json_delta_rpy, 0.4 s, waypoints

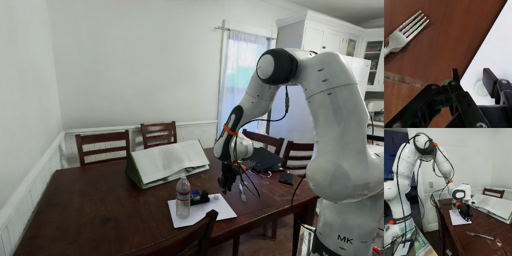R 434 -293 63, 1 -3 -100, 23 97 -3, 36. Camera 89 553 589, 55 -81 -21, -82 -57 2

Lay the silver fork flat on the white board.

{"arm": {"position": {"x": -26.7, "y": -103.6, "z": 2.0}, "rotation": {"roll": 1.5, "pitch": 0.3, "yaw": -30.9}}}
